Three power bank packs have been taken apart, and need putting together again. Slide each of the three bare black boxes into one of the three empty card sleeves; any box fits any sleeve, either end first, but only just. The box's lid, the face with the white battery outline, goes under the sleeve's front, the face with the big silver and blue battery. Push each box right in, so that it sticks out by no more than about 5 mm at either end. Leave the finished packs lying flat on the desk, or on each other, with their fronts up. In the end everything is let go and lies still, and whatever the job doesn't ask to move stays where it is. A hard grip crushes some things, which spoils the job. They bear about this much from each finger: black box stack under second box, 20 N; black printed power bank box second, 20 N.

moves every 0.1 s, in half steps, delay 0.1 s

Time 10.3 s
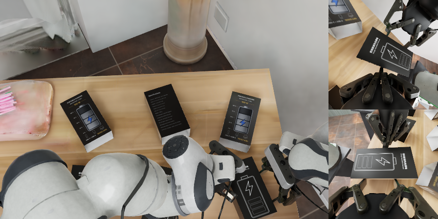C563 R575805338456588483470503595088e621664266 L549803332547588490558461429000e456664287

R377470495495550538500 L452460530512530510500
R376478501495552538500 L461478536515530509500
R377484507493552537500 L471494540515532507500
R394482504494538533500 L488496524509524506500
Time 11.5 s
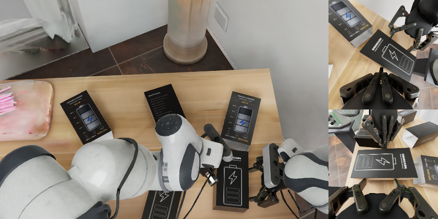C563 R563810342440580503508502600088e630672267 L538805347538592492544474414000e455664290

R441484526500504522500 L530502505
R443484527500502522500 L530500503
R443484523501502520500 L531500499499502506500
R442482518501502520500 L529498495497502506500
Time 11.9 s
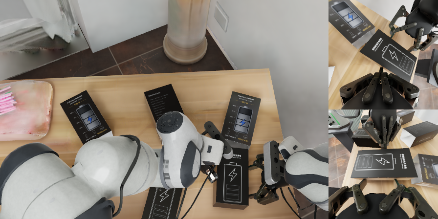C563 R563811345439579503509503600088e631673269 L538806349538592493544475414000e456666292

R441480514501500518500 L528496491
R439478512501500518500 L527494486
R439478510501500518500 L527492484
R440478508501500518500 L527490484
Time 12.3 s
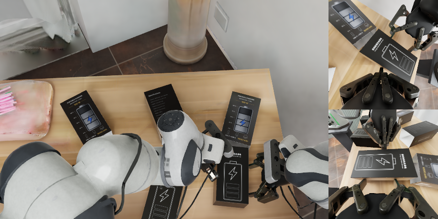C563 R563811346438579503509503600088e632674270 L538807351538592493544475414000e456667293

R440478508501500518500 L527490484
R440478508501500518500 L527490484
R440478508501500518500 L527490484
R445482511501496518500 L534494490498498502500
R453488514499492516500 L543496497500494498500
R456490521499492516500 L542500505500496500500
R455492527499494516500 L539502509500498502500
R455496527499496518500 L538504513
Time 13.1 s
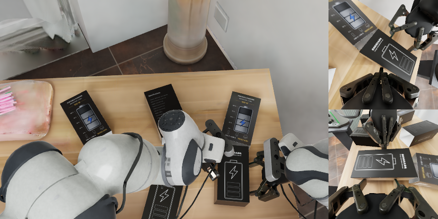C563 R564812347439579502507503600088e632675272 L539808352538592493545475414000e457667294

R452498528499498518500 L536506514498502502500
R450498528499498518500 L534506514
R448500528499500518500 L534506514
R449500526499500518500 L534506512498506502500
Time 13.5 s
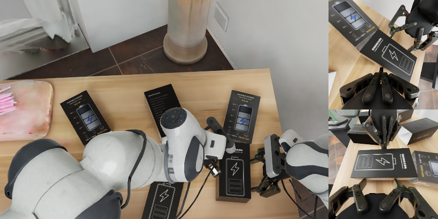C563 R566814351440580502506502600088e633676275 L541810355538592494545475414000e459670296

R449500526499500518500 L534506514498506502500
R447498523497500518500 L534502514498508502500
R448494521495502517500 L534500516498508500500
R445490515493502517500 L531498509500508500500
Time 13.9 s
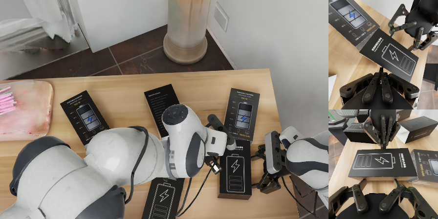C563 R567816354440580502507502600088e633678278 L542811358538592493545474415000e460672298

R443488512493502515500 L531498509500508500500
R443488512493502515500 L531496509500508500500
R443488510493502515500 L530496505498508500500
R443488510491502515500 L531496507498508500500
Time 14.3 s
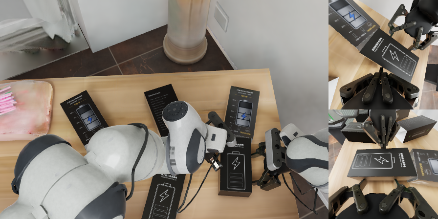C563 R568816356440580502507502600088e633678280 L543812360539592492544474414000e460673300

R443488512491502515500 L533496510498508500500
R444488508491502515500 L532496505498506500500
R442488504493502515500 L530496501500506502500
R441488500493502517500 L529496495500506502500
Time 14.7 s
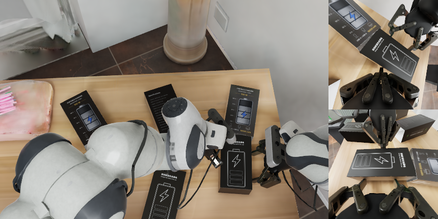C563 R568816358441580502508503600088e633679281 L543812362540591492544473414000e460674301

R441488498493500517500 L530494493500508502500
R441488498493500517500 L528494493500506502500
R441488498493500517500 L528494493500506502500
R440488498493500517500 L528494491500506502500
R440488496493500517500 L528494491500506502500
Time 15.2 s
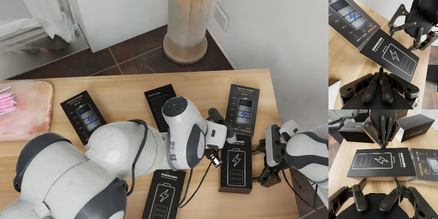C563 R568816359441581502508503600088e633679281 L543812363540591492544473414000e460674301

R440488496493502517500 L528494491500506502500
R440492504497500520500 L531496497501504506500
R441496510500498524500 L532498502500502510500
R442496516499498526500 L535498508502500513500
R442494520499498528500 L535496510500500512500
R447492511497504518500 L537498510499506504500
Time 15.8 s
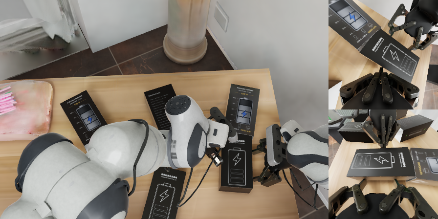C563 R569817360439580503508503600088e634680281 L544812364538592492544475414000e461675301

R451492500495510507500 L537498509498510498500
R450490497495512505500 L537498507499514496500
R448490497495514503500 L537498507497516493500
R452490496495510505500 L538500501496514497500
